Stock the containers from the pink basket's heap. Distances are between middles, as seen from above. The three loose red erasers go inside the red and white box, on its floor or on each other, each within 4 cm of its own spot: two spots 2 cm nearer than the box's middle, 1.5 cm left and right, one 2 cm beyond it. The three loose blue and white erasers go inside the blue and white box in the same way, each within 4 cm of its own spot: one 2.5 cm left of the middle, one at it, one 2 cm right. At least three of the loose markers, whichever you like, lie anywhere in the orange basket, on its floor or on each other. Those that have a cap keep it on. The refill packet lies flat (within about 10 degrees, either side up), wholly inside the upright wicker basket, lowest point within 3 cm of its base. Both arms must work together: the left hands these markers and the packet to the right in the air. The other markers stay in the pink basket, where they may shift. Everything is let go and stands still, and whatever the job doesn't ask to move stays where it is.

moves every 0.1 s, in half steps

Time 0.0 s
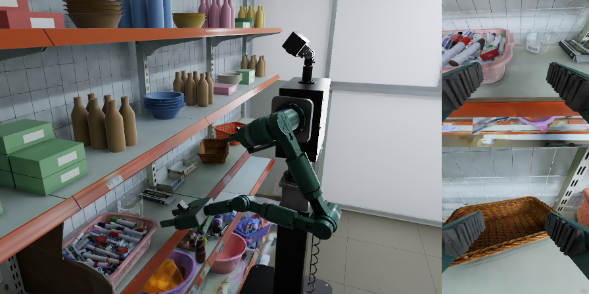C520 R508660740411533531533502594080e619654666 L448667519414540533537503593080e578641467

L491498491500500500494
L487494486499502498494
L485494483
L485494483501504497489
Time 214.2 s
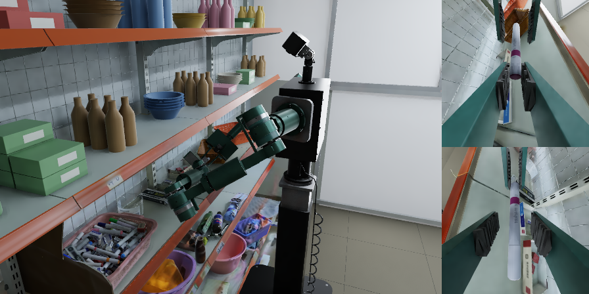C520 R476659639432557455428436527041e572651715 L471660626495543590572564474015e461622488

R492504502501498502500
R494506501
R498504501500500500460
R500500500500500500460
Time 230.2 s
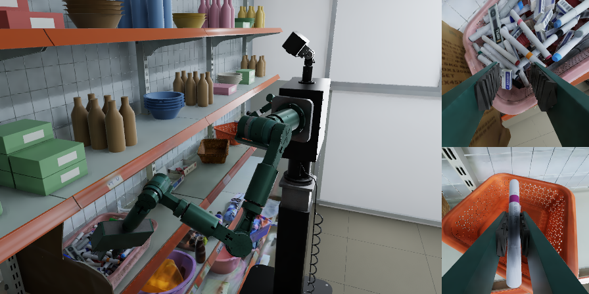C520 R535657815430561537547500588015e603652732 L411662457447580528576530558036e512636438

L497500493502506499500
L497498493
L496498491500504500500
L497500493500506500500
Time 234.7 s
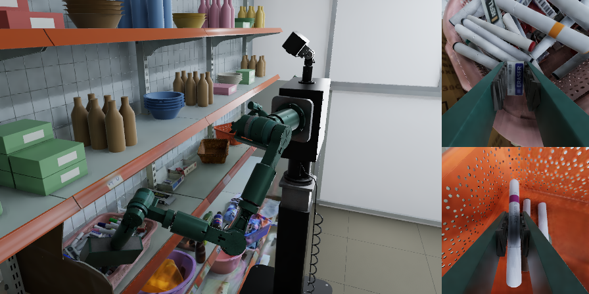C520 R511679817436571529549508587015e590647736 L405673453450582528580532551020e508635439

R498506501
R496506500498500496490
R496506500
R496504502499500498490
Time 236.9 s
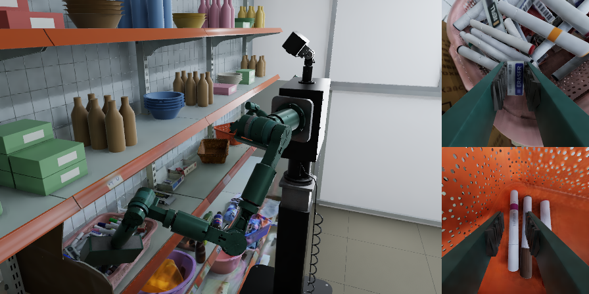C520 R511681817439574528550508586028e590646739 L404672454448581528579533551020e508635439

R514478498504498509500 L501474502502500504490
R516480497506498508500 L503476505503500505490
R521482497505500506500 L504478509503500505490
R522484494505500506500 L504478509504500503490
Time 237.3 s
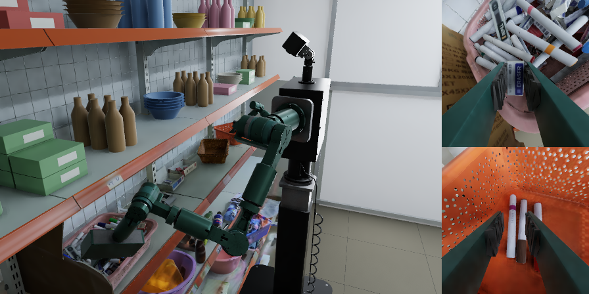C520 R514676817435569531549507587028e595648737 L404666455445578530578535552020e509635439

R520484495505500506500 L504476509504498503490
R516488497504500505500e503508483 L503482507
R516488497504500505500e500508482 L505490511501500502490
R517486494503500505500 L506492517503500501490
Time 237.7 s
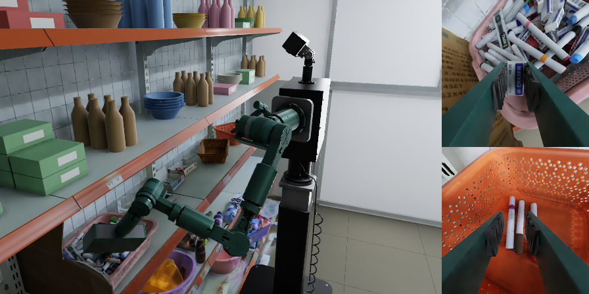C520 R518673816432566533549506587028e597650733 L405662457443577530577536553020e510635439

R521484497504498505500 L505492520503500501490
R522484496505498506500 L506492522504500503490
R518488496e504508485 L506494517
R515488495503500501500e496506486 L505498520
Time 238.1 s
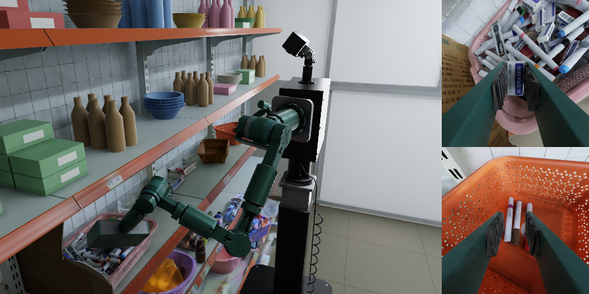C520 R522670815429562534548506588028e600652731 L406660461442575532576536554020e511637440

R515484495505500502500 L505500524500498500490
R518484496 L506502526
R518486496503500501500 L507502525502498499490
R519484498 L507502525
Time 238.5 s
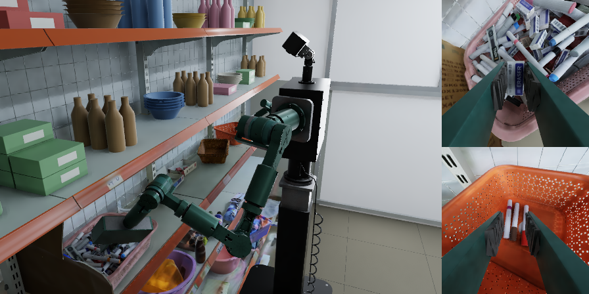C520 R526666814429560536548503588028e602652730 L408661467442575531575535555020e512639442

R519484498503500501500 L506502526503500501490
R518484496 L506502526
R518486496503500501500e498502492 L506502526502498499490
R519484498e497502493 L506502526
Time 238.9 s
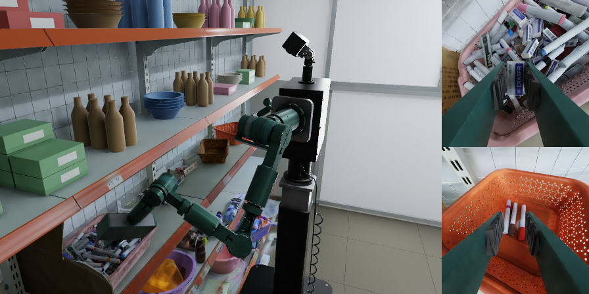C520 R530663814429559537547502588028e604653729 L409661472442574532575534557020e512641445

R518484496503500501500 L506502526502500499490
R514488498 L507502525503498501490
R513492499 L507500525
R510490498 L506502528502500499490e504502503
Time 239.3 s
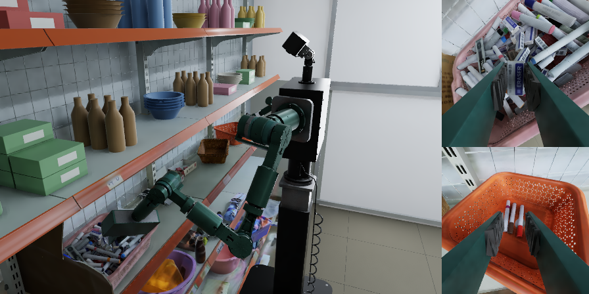C520 R533660813428559538547501588028e605653729 L410662478441574533574533558020e513643447

R510490498503500501500 L506502528e503502501
R511492499 L507502525502498499490
R506496499e489500496 L506500526
Re483500497 L506500526503500501490
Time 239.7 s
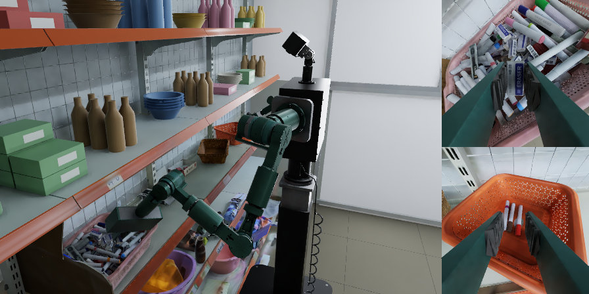C520 R535659813428558538547501588028e605653728 L412662484441574533574532559020e513644449

L506502526
L506502526502498499490
L506502526
L506502526503500501490
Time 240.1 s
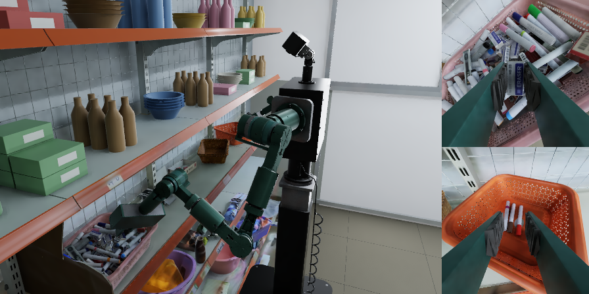C520 R535659813428558538547501588028e604653728 L413662490441573534574532560020e514646452

L506502528
L505500520
L505500520502498499490
L505502524
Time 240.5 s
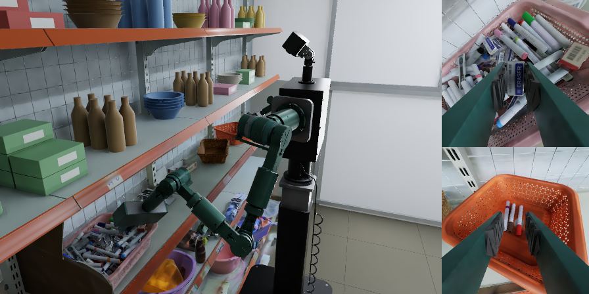C520 R535659813428558538547501588028e604653728 L414662495440573535573531561020e514648455

L506502526502500499490
L506502526503498501490e503504505
L506502528
L506500528502500499490
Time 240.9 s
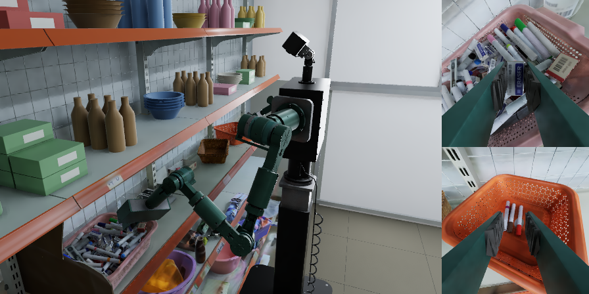C520 R535658813428558538547501588028e604653728 L415663501440572535573530562020e514649457

L506500526
L504500518
L505502520502498499490
L507502523
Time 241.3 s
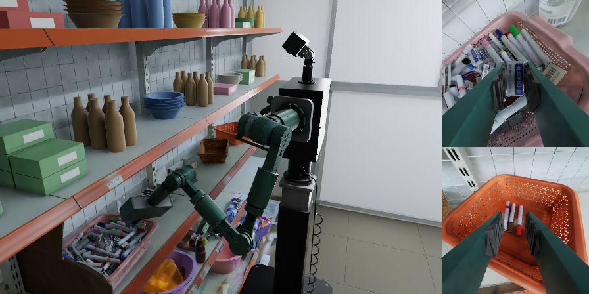C520 R535658813428558538547501588028e604653728 L416663505440572536572529563020e514651460

L506502526503500501490
L506502528
L506500528502498499490
L506500526
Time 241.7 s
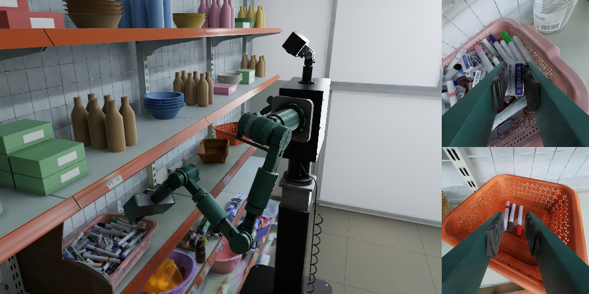C520 R535658813428558538547501588028e604653728 L418663511440571536572528564020e514652464

L506502526503500501490
L505502520
L505502520502498499490
L505500524e498502505
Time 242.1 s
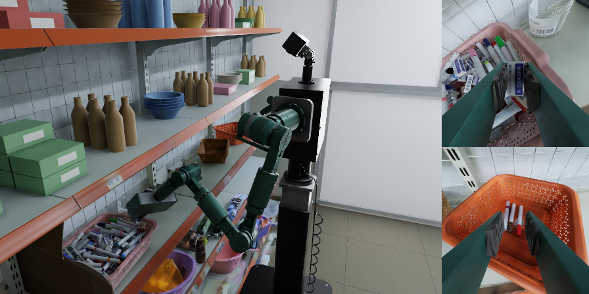C520 R535658813428558538547501588028e604653728 L419664516440571537571527565020e515654467

L506500528502500499490e500502504
L506502526503500501490
L506500526
L506500528502498499490
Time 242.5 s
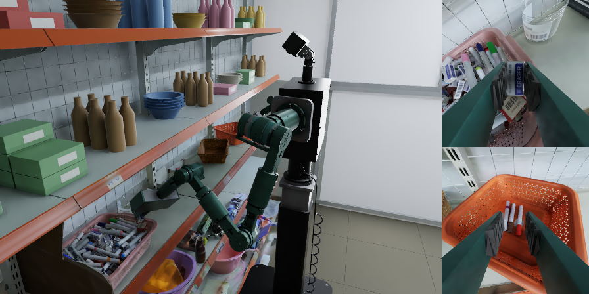C520 R535658813428558538547501588028e604653728 L420664522439570538571526566020e515655470

L506502526
L504502518
L505500520503500501490
L507500525504498500490
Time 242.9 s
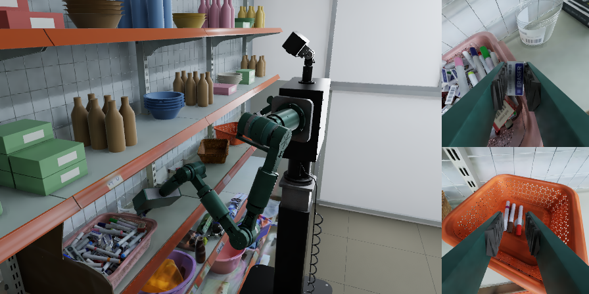C520 R535658813428558538547501588028e604653728 L421664527439570538570525567020e515656474

L506502528
L506500526
L506500526502500499490
L506502526
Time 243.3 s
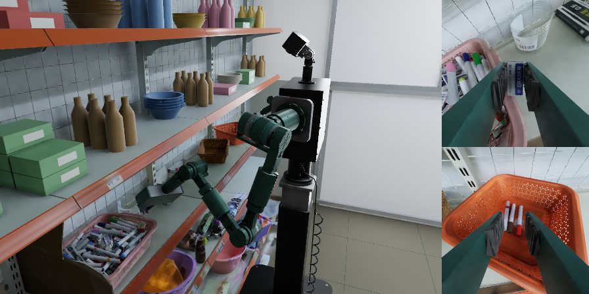C520 R535658813428558538547501588028e604653728 L422664533439569539570524567020e515657478

L506502528503498501490
L505502520
L505502520e497500504
L505500524502500499490e497500508
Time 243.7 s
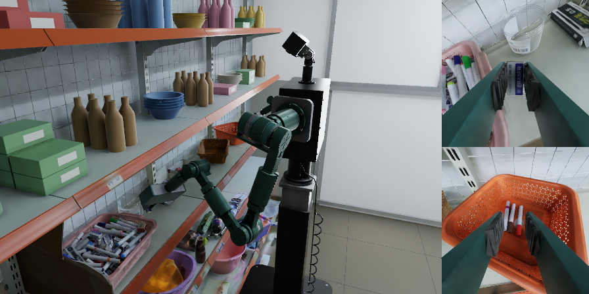C520 R535658813428558538547501588028e604653728 L424665538439569539570523568020e516658481

L506500526504500498490
L506500528
L506502528502498499490
L506502526
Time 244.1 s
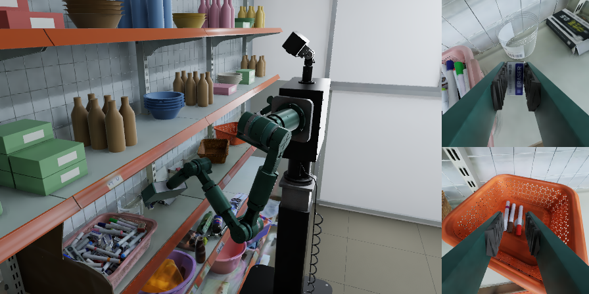C520 R535658813428558538547501588028e604653728 L425665544439568540569521569020e517658485

L506500526503498501490
L505500520
L505502520
L505502524
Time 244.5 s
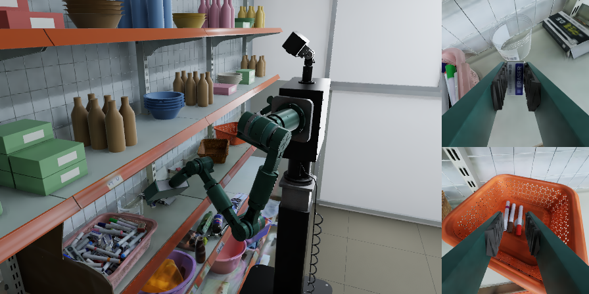C520 R535658813428558538547501588028e604653728 L426665548439568540568521570020e518659489

L506500526504500498490
L506500526
L506500526503498501490
L506500526
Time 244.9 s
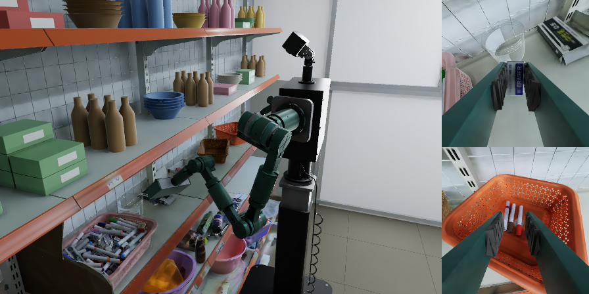C520 R535658813428558538547501588028e604653728 L427665554438567541568519571020e519659494

L506502528
L506500528502500499490
L506500528504498500490
L506500526
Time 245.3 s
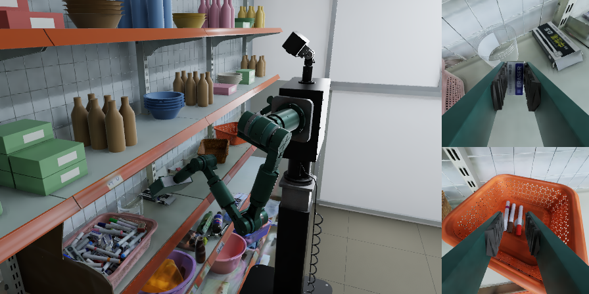C520 R535658813428558538547501588028e604653728 L428666560438567542567518572020e520660498

L506502526
L506502526502500499490
L506500526
L506500528504498498490
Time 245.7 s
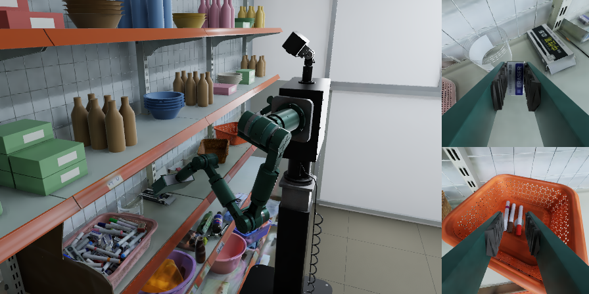C520 R535658813428558538547501588028e604653728 L430666566438567542567516572020e521660502

L506500526
L506500526
L506500528503500501490e499500503
L506500528e498500501
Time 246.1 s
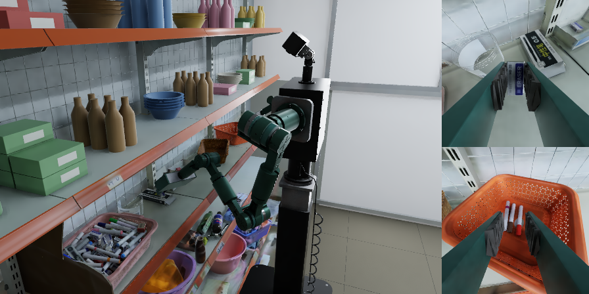C520 R535658813428558538547501588028e604653728 L431666572438566543567515573020e522659505

L506502526503500501490
L505500524
L506500526502498499490
L505500529
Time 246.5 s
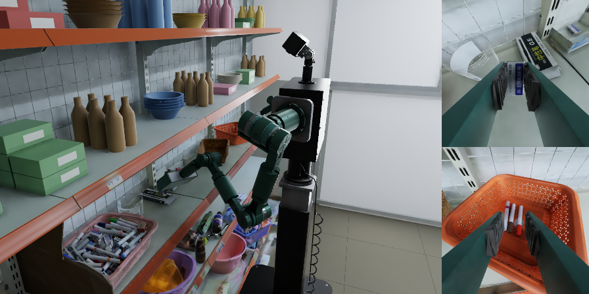C520 R535658813428558538547501588028e604653728 L432667577438565543566514574020e522659508

L506500528502500499490e488498499
L506500526504500500490e486498493
L505502524
L506502526
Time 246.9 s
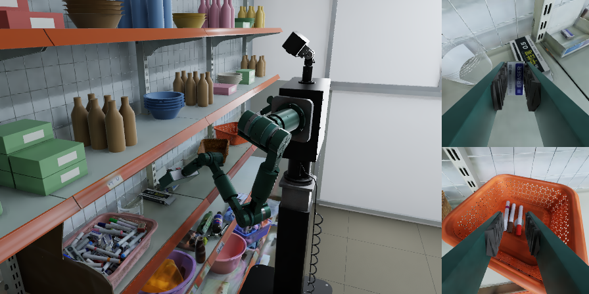C520 R535658813428558538547501588028e604653728 L434667583438565544566512574020e521659509

L506500528502498499490
L506500526e487498501
L506500528503500501490e482498495
L503500525
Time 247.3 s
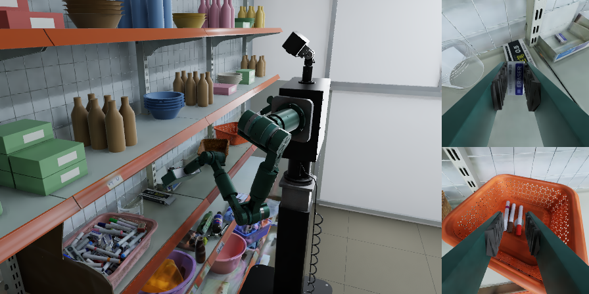C520 R535658813428558538547501588028e604653728 L435667589438564545565511575020e520658510

L505500524502498499490
L506500526
L506500528503500501490e486496502
L506500528504500500490e480496496
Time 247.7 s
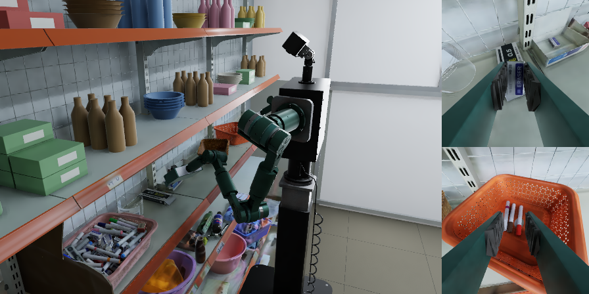C520 R535658813428558538547501588028e604653728 L437667595438563546565509576020e519658513

L505500524
L504500527
L504500527502498499490
L506500526e485496505
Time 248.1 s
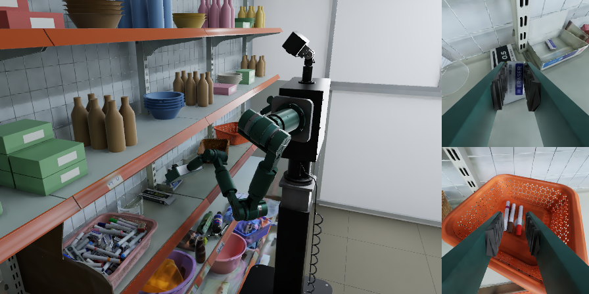C520 R535658813428558538547501588028e604653728 L437668601437563546564508576020e518657516

L506500528504500500490e480496500
L505500524
L505500524
L506500526502498499490
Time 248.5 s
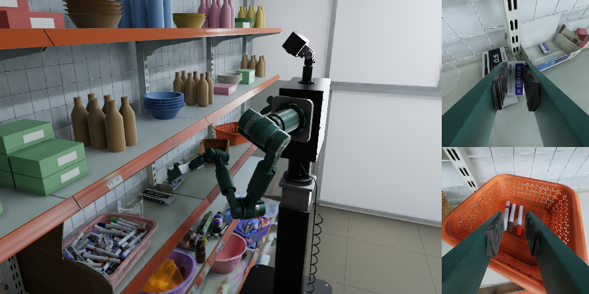C520 R535658813428558538547501588028e604653728 L438668606437562547564507577020e516656517

L506500526e481494507
L506500528502500499490e475494503
L503500525503500501490
L503500525
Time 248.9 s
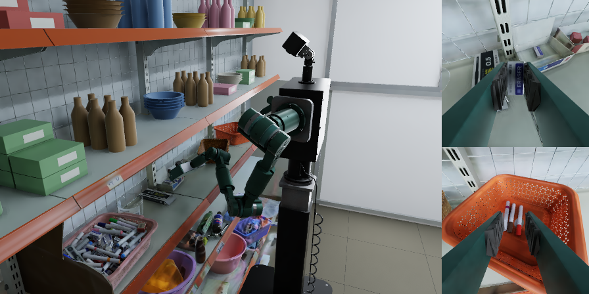C520 R535658813428558538547501588028e604653728 L440668611437562547563505577020e513655519

L506502526502498499490
L506500528e482492508
L506500528503500501490e476492505
L502498523
